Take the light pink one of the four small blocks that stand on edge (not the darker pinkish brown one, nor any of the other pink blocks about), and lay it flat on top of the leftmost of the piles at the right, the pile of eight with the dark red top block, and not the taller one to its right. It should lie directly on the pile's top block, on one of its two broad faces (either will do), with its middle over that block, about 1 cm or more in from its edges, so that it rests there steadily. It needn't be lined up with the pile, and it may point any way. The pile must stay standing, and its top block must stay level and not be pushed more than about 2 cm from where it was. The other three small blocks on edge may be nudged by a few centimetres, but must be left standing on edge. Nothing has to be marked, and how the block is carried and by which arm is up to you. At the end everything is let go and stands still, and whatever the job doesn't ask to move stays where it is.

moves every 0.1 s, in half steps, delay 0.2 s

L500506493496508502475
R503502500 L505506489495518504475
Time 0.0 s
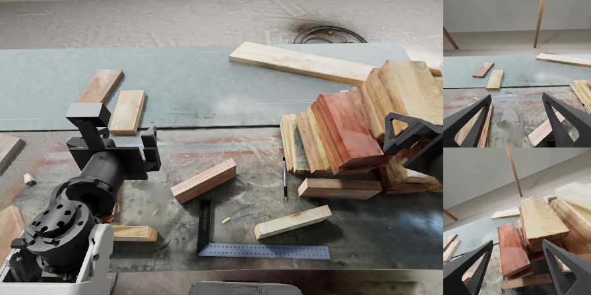C560 R586586309504534594594531485089e599575151 L458590311500537593600501499089e462577152

R503502500 L504516478491528506486
L498526472489532509500
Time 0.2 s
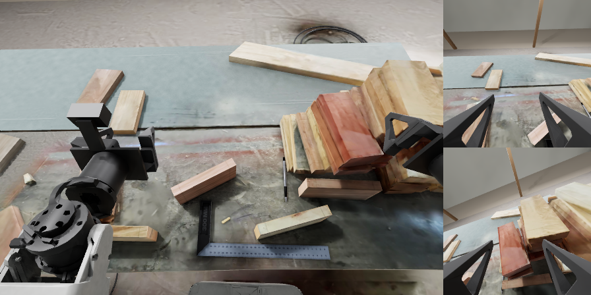C560 R586586309504534594594531485089e599575150 L459591310506539592600501494063e458577151

L497536466487536511500
L498540464487536511500
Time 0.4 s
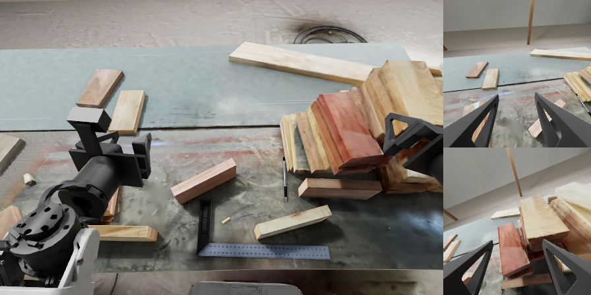C560 R586586309504534594594531485089e599575150 L459593308514542590598503483063e450575150

L496548465486536509500
L497550466486536509500
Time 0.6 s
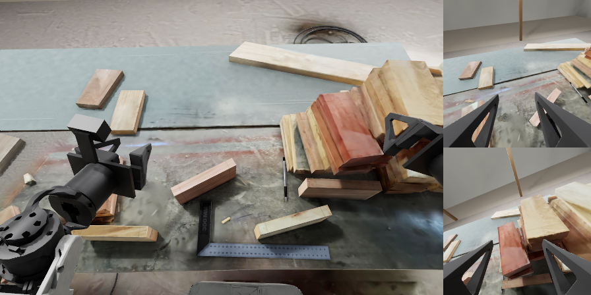C560 R586586309504534594594531485089e599575150 L459597304524547585595505470063e441573149

L496552468487534511500
L496552468487534511500
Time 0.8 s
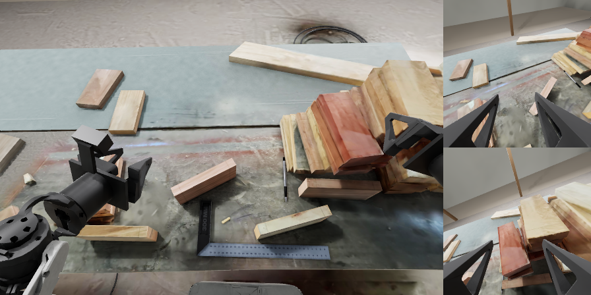C560 R586586309504534594594531485089e599575150 L459603300533552579591505458063e431570149

L499554470486536509500
L503556472487538508500
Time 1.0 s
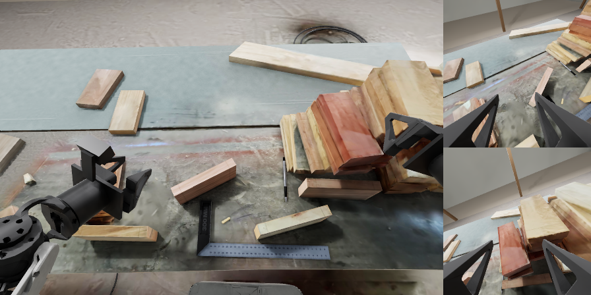C560 R586586309504534594594531485089e599575150 L458608298540556573586506449063e423567150

L502554480489536509500
L502550484489534509500
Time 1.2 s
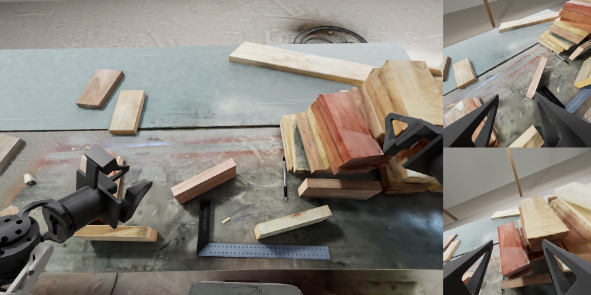C560 R586586309504534594594531485089e599575150 L458614293548561563578504437063e416564153

L504526495494522508500
L504520501495520506500
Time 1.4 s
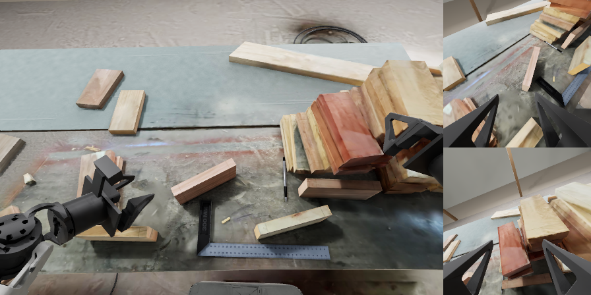C560 R586586309504534594594531485089e599575150 L459620291553565554570503429063e410562156

L511524498494522505500
L512526497492522504500
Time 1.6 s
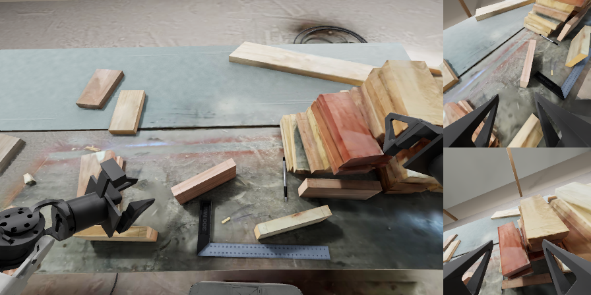C560 R586586309504534594594531485089e599575150 L458622291554567551566503425063e406562160

L500514503496514505500
L505508506499512504500
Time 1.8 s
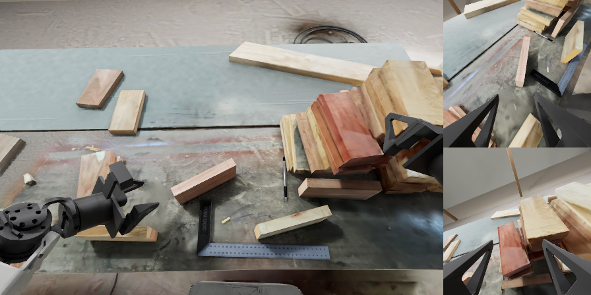C560 R586586309504534594594531485089e599575150 L460625290557569543560501420063e404561163

L513510502498514503500
L514512501496514502500
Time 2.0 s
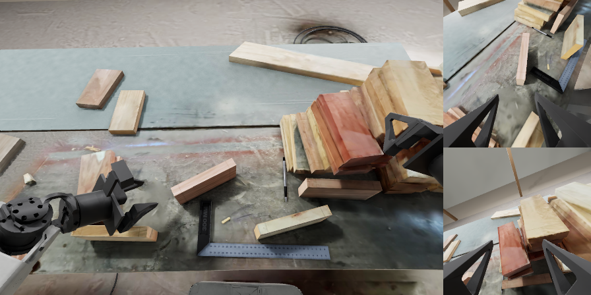C560 R586586309504534594594531485089e599575150 L459626291557570542557502418063e402561165

L508510506496514505500
L508510506496514505500
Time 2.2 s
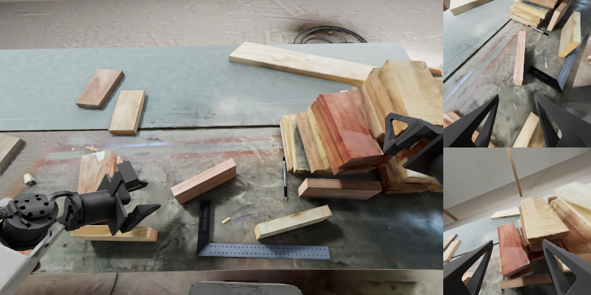C560 R586586309504534594594531485089e599575150 L461628290559571537554500416063e401561168

L508506506498512503500
L505502504499508502500
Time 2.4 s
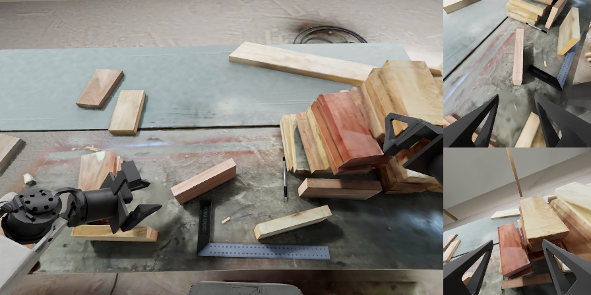C560 R586586309504534594594531485089e599575150 L462629290560573534550499413063e400561171

hold
L504500498
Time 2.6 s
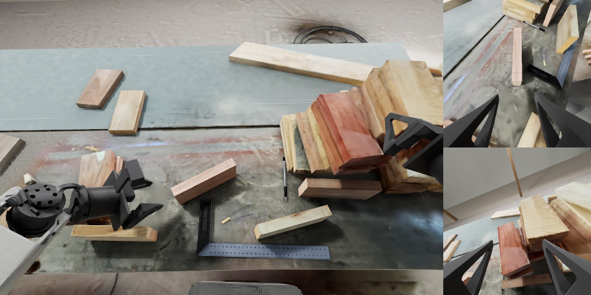C560 R586586309504534594594531485089e599575150 L462629291560573532548499412063e399561172

L504500498
L504500498
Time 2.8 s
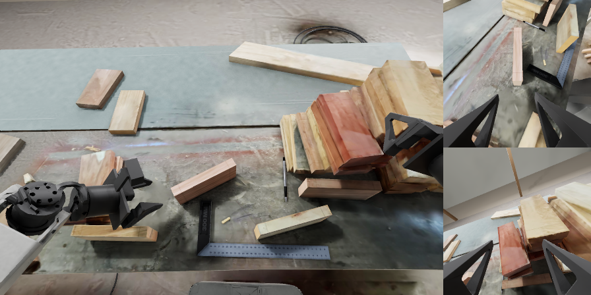C560 R586586309504534594594531485089e599575150 L462629291560573532548499412063e399561173

hold
hold
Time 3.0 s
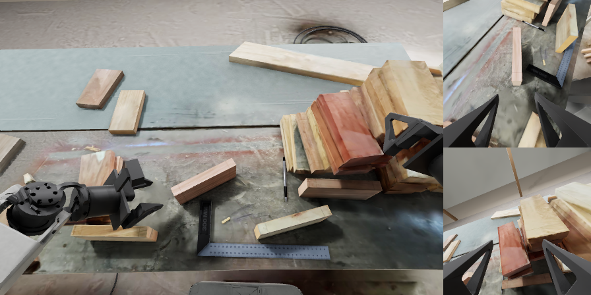C560 R586586309504534594594531485089e599575150 L462629291560573531547499412063e399561173

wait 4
L511512505
L522526511
L533540519
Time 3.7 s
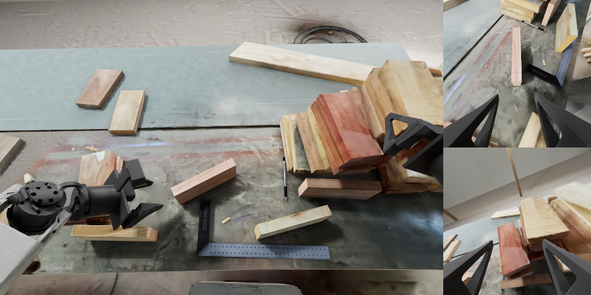C560 R586586309504534594594531485089e599575150 L463630291560574531546499411063e400562174

L543548526
L543546529
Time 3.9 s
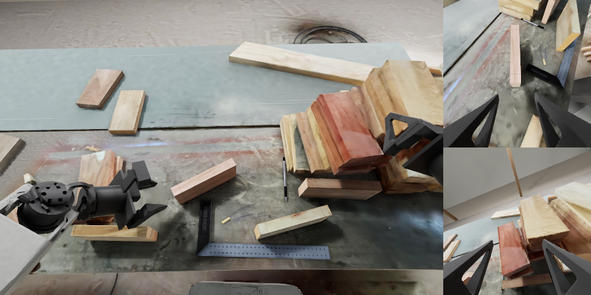C560 R586586309504534594594531485089e599575150 L465634292560574530546499411063e402564176

L539542531
L533538529
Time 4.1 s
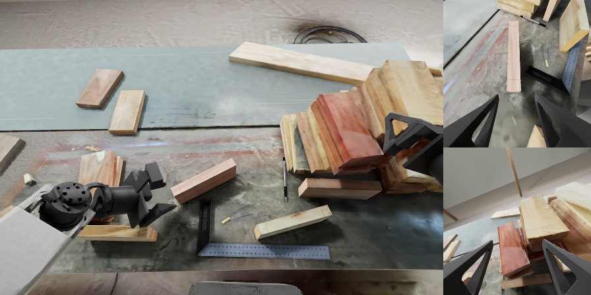C560 R586586309504534594594531485089e599575150 L470639294560574530546499411063e405567178

L530536524
L519520514501500498460
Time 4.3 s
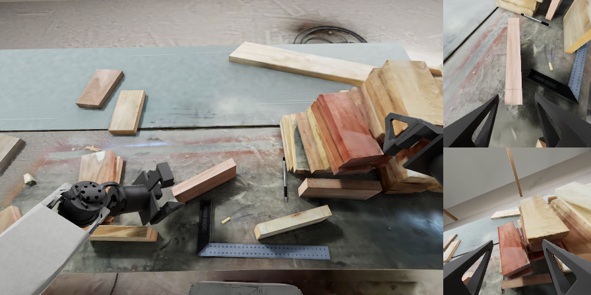C560 R586586309504534594594531485089e599575150 L473643296560574530546499411063e409570181

L507506507500500500460
L499500504500500500460
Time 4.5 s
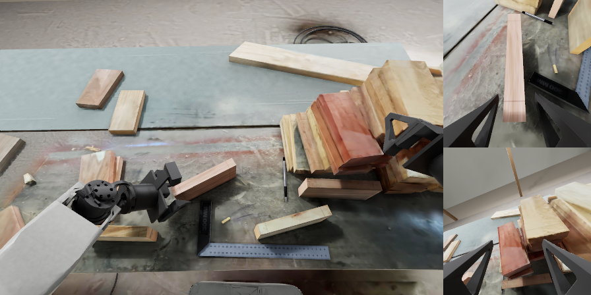C560 R586586309504534594594531485089e599575150 L476646298561573530546499411049e411572182

L496500502500500500471
L496500502500498500476
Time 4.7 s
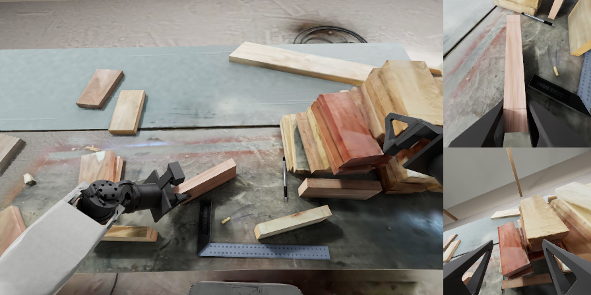C560 R586586309504534594594531485089e599575150 L477646298561573530545499411025e412572183

L497500500500498500476
L498502499500498500476
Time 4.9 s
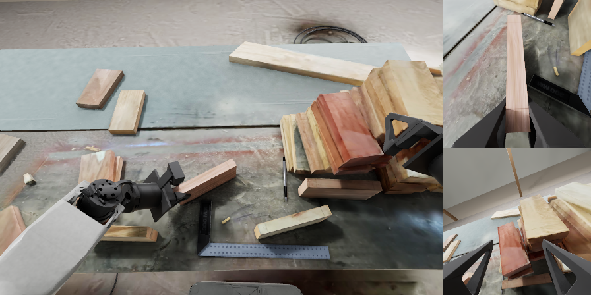C560 R586586309504534594594531485089e599575150 L477646298561573530545499411025e412572183

L499476502
L500450503
L505414511504500501490
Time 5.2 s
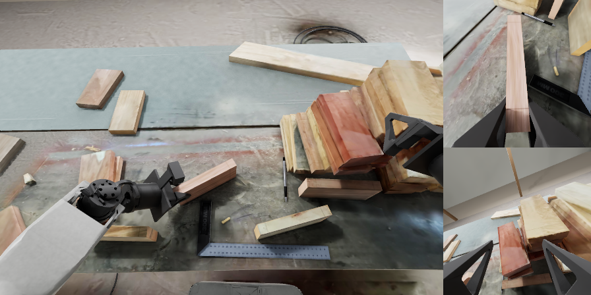C560 R586586309504534594594531485089e599575150 L477646298561574530546499411025e411572183

L513392512508502499490
L526386516522506501490
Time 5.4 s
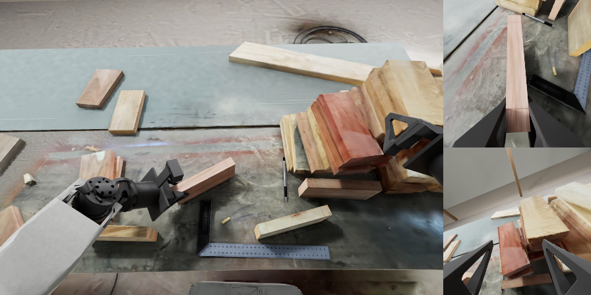C560 R586586309504534594594531485089e599575150 L476640298559575530546499411025e409570182

L530390519532508503490
L539400521535508506490
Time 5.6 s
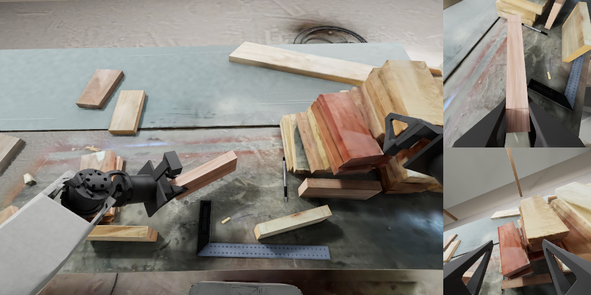C560 R586586309504534594594531485089e599575150 L478628300560573534545505411025e407569181

L544404522535508506490
L552410527535510506490
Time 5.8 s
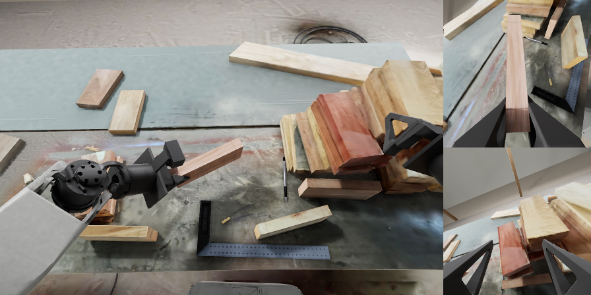C560 R586586309504534594594531485089e599575150 L481619302558570541541518411025e406568181

L561414529534510505490
L539440525522506501490
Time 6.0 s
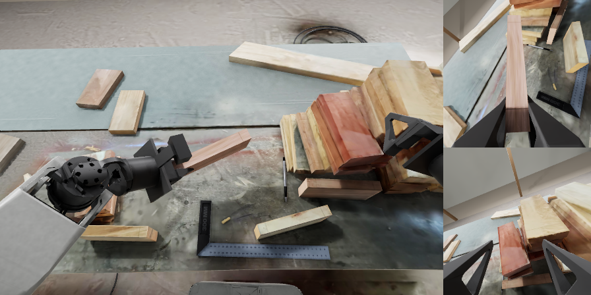C560 R586586309504534594594531485089e599575150 L485612304557568546538529412025e405568181

L513464517511500498490
L499488509
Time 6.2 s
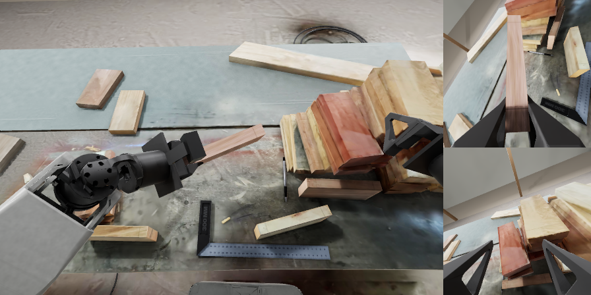C560 R586586309504534594594531485089e599575150 L491606305558564550534536413025e405568183

L499494504
L500492503
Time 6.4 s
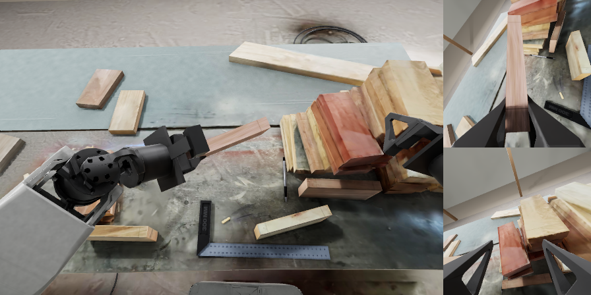C560 R586586309504534594594531485089e599575150 L490605306558564551535537414025e405568184

L502492504
L501492506
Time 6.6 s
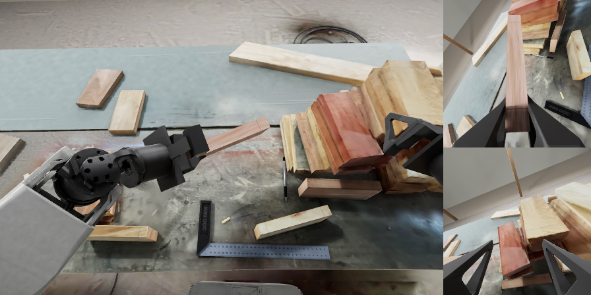C560 R586586309504534594594531485089e599575150 L490605306558564551535537414025e405568183

L501492506
L501492506
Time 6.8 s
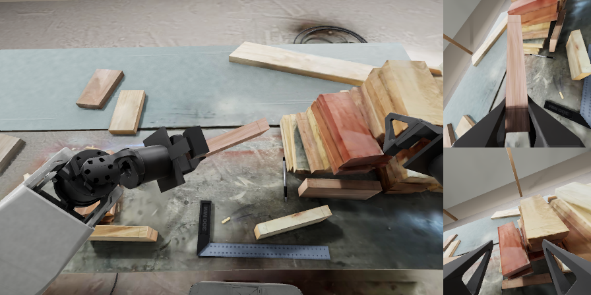C560 R586586309504534594594531485089e599575150 L490605306558564551535537414025e405568183

L501492506
L502492504
L500494503
L500494503
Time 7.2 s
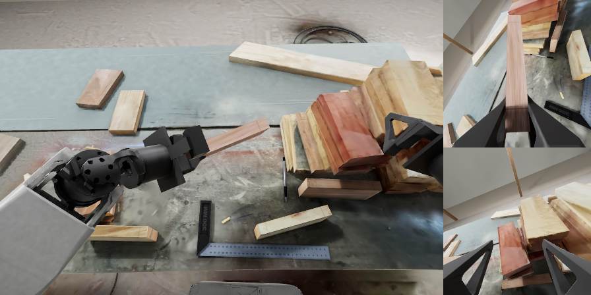C560 R586586309504534594594531485089e599575150 L490605306558564551535537414025e406568183

L500496500
hold
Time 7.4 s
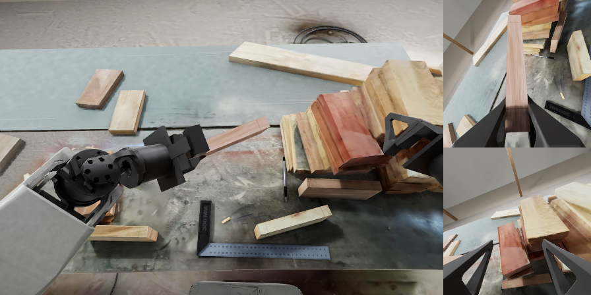C560 R586586309504534594594531485089e599575150 L490605307558563551535537414025e406568183

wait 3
L513496507509504501490
L524492515518506503490
L542490523530508507490
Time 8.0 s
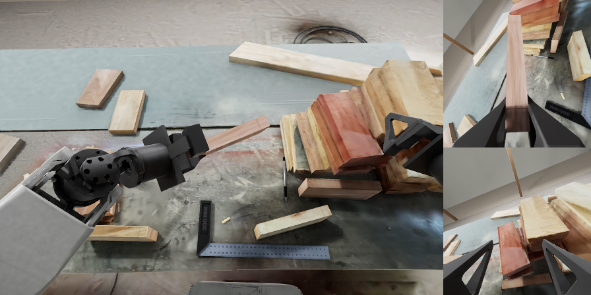C560 R586586309504534594594531485089e599575150 L490604307558562553535539415025e406568183

L553492529536510508490
L560492533537510507490
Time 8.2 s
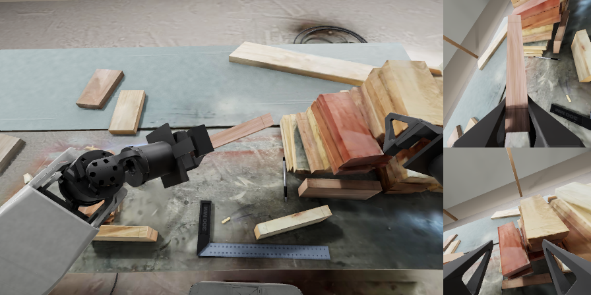C560 R586586309504534594594531485089e599575150 L494602309558558558532549419025e407569184

L559490538537510507490
L560490540539508508490
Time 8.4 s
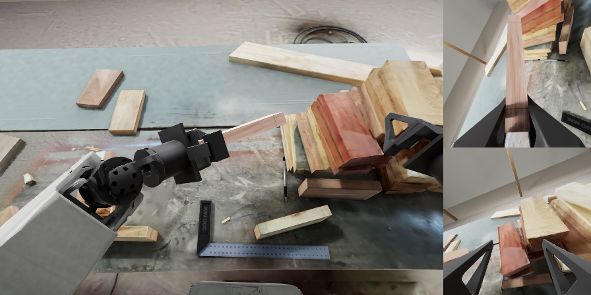C560 R586586309504534594594531485089e599575150 L501602312559552562527560425025e409571186

L562490540539510508490
L562492540536510508490
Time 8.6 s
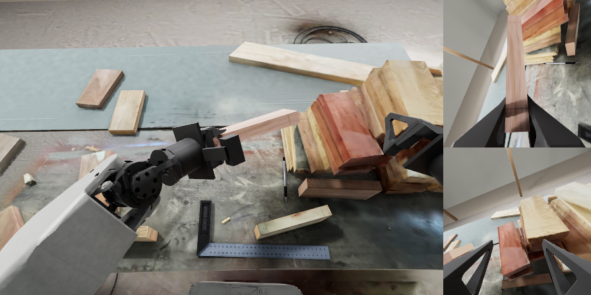C560 R586586309504534594594531485089e599575150 L506601315559545567522571433025e412573189

L562492540534508507490
L561492542534508507490
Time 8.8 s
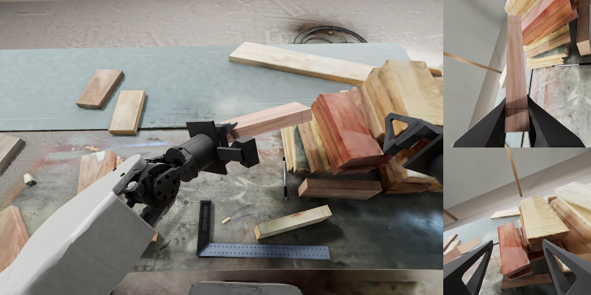C560 R586586309504534594594531485089e599575150 L513601319561538570517579442025e416575192

L564492541535508506490
L564494541537508507490
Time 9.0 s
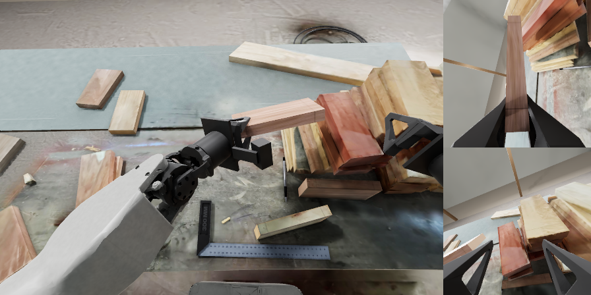C560 R586586309504534594594531485089e599575150 L519600322562531572514586452025e419577196

L564496541536508508490
L564496541534508507490
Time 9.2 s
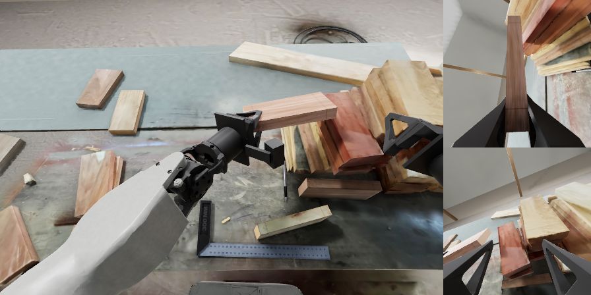C560 R586586309504534594594531485089e599575150 L525599326563522574510592463025e423579200

L564494541535508506490
L539494525522504504490
